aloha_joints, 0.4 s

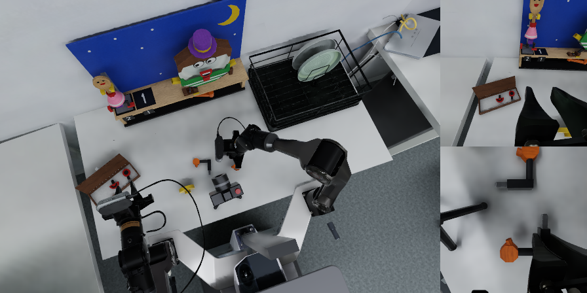R joints 38 104 -59 10 38 -44, 266 -52 38, 7 20 -98, 96 -26 1, 14. L joints 0 28 -32 4 36 -4, 214 307 264, 88 5 -46, 5 -100 -2, 35. Camera 23 72 1080, 26 -8 -96, -32 -95 0
[0.001, 0.493, -0.559, 0.071, 0.621, -0.075, 0.34, 0.663, 1.823, -1.035, 0.180, 0.664, -0.770, 0.13]

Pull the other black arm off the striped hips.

[0.002, 0.493, -0.560, 0.071, 0.621, -0.074, 0.35, 0.664, 1.866, -1.012, 0.190, 0.608, -0.778, 0.00]
